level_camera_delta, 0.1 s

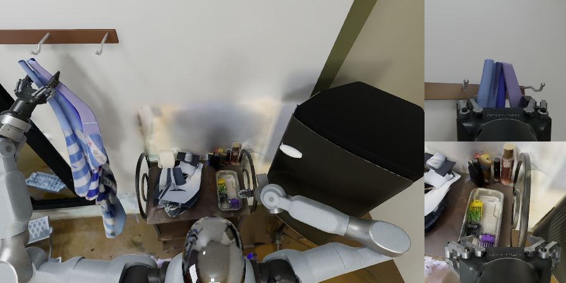R 218 1006 529, -12 84 53, 98 1 21, 102. L -528 409 641, 28 -35 90, 96 2 -29, 74. Camera 1235, 2 76 65, 100 -3 0

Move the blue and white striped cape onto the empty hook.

L460501521500499499460
